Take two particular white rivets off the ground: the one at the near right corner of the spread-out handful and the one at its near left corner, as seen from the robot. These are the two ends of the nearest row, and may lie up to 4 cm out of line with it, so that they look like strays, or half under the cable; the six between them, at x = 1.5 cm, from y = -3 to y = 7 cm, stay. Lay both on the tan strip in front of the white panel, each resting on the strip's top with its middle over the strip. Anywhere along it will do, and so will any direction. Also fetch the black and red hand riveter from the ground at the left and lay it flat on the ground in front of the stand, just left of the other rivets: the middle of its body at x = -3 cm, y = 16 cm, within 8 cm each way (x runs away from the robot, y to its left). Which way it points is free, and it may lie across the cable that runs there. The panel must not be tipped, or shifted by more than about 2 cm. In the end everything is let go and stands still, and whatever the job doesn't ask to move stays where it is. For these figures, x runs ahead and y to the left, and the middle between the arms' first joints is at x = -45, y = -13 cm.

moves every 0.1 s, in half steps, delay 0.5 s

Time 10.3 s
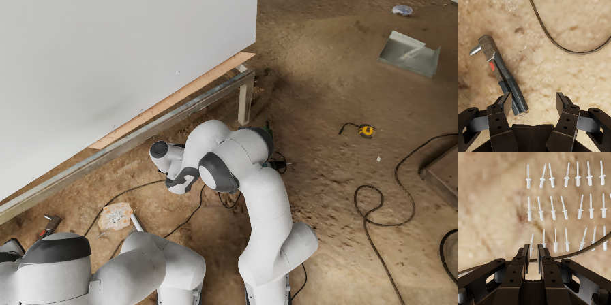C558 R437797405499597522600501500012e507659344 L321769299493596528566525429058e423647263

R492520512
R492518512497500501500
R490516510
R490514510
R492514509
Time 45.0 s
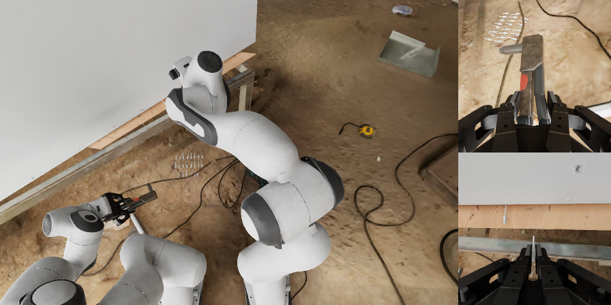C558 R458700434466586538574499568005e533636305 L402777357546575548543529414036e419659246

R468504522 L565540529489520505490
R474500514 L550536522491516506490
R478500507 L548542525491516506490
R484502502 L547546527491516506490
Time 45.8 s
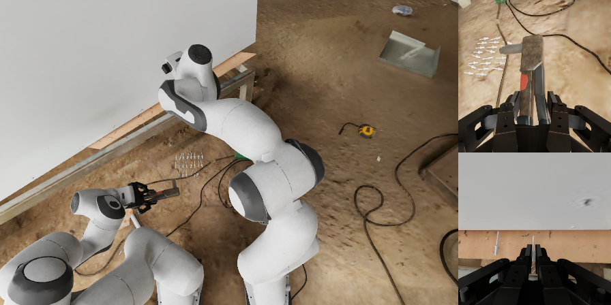C558 R450705444465586536573501569005e527639317 L422781368554575537523529407036e407660258

R492500490 L490538532494502505490
R493500488 L485530529495500504490
R493500488 L483524525
R493500488 L485522526
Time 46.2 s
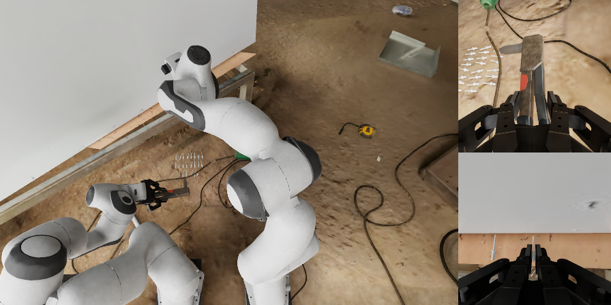C558 R449707445465586536573501569005e526639319 L432788373557576532516528405036e399662269

R493500488 L488520525
R498500489 L491518528
R501500488 L492514526
R502500489 L491514523
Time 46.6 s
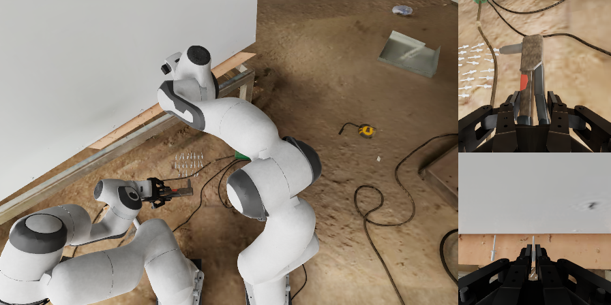C558 R449707446464586536573501569005e526640319 L434794377556577529512527404036e393664280

R504500491 L488514521
R504500491 L488514518
R504500491 L488510518
R504500491 L489506517
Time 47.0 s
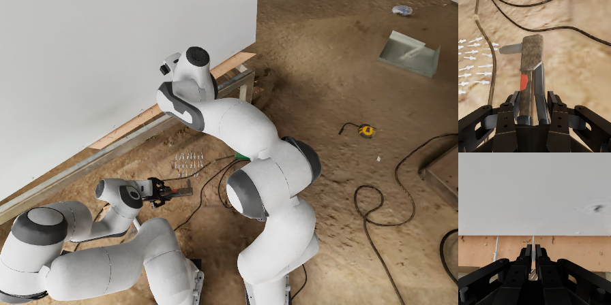C558 R447707445464586537572501569005e526640319 L433797378556578528512526404036e391665284

R504500491 L489502517
R504500491 L488500514
R504500491 L488500514
R505500493 L489500512
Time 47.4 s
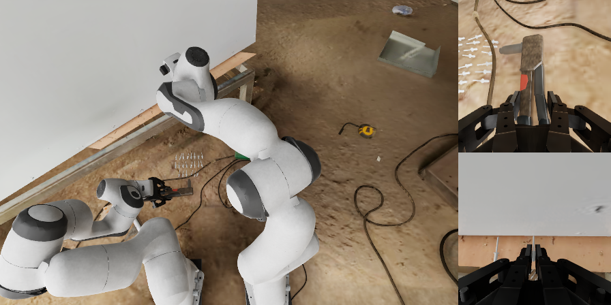C558 R447707445464586537572500569005e526640319 L433799379556578528513526404036e390667286

R505500496 L494500508
R506500499 L498500503
R506500499
R504500501
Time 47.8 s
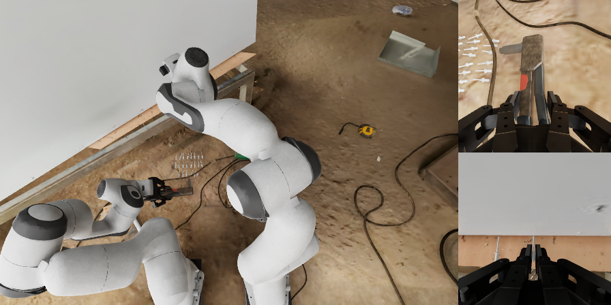C558 R447707445464585538572500569005e526639319 L433800380556578529513526404036e389667287

R504500501
R504500501
R504500501
R504500501
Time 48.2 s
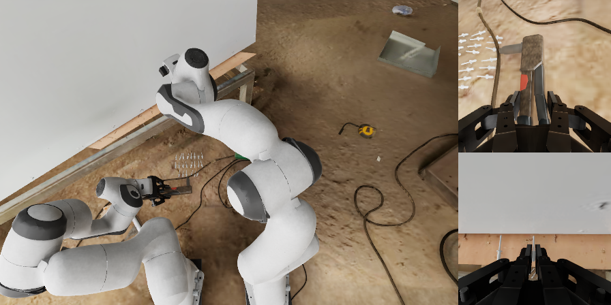C558 R447707444464586538573500569005e526639318 L432800382556578529513526404036e389668287

R504500501
R504500501498500499519 L501502498
R504500501498500499519 L501506498
R503500502498500499519 L501508498
R505498506500500500509 L500510500
R509470497 L502510501500500500523
R519444486 L502508501500500500523
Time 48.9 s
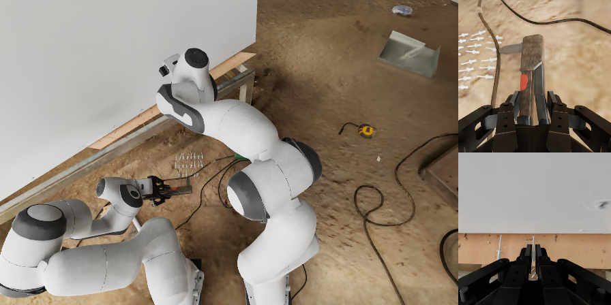C558 R447707444464586537572500569005e526639318 L432800382556578529513526404036e388668287

R533430469502500501540 L502508501500500500523
R544418457504500501540 L500508500500500500518
R545424451506500502540 L499508497
R549434442506498502540 L498494492
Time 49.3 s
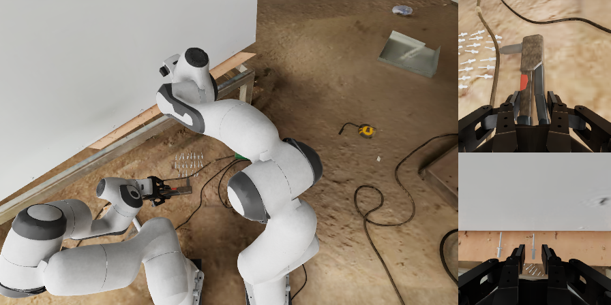C558 R448707443465586536572500569024e527639318 L432800381556578529513526404036e388668287

R552442438505498503536 L499480487
R552448441505498503524 L500468483
R535458459505498503512 L509450472
R519470479507496505500 L515442460
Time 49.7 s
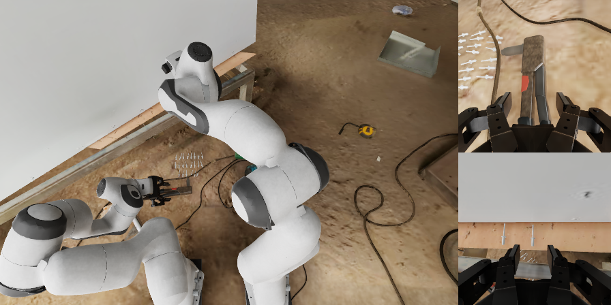C558 R452701439466587535573501569042e529637312 L432800382555578529514526404058e388669287

R503480495505496506500 L517448454
R495486504505494506500 L519460447493502503527
R493486510505494506500 L520474446492502504527
R492484512505494506500 L520482449489502505527
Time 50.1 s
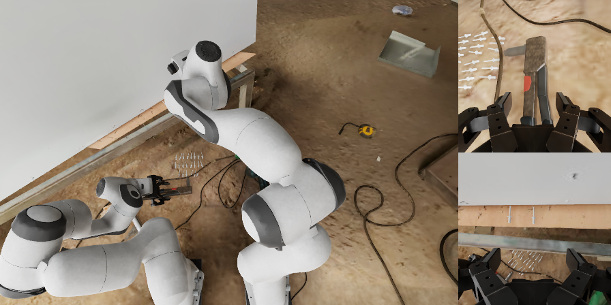C558 R460694430467588535573500568084e534636302 L432798382555577530514527405058e389668286

R489482512505496506500 L520486453489502505514
R489484509503498507500 L516490455489502505500
R488486507 L515492457489504505500
R491490503 L513494456489504505500
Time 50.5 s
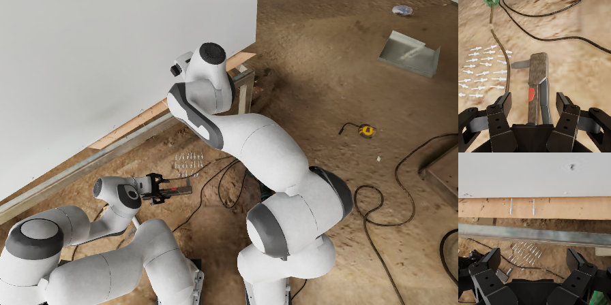C558 R463693427468588535574500568084e536635298 L434790381557576533515530406065e392666277

R492494502 L513496456489504505500
R494500501 L511498459489502505500
R494502501 L509504462489502505500
R497504501 L506508463489502505500e524478497
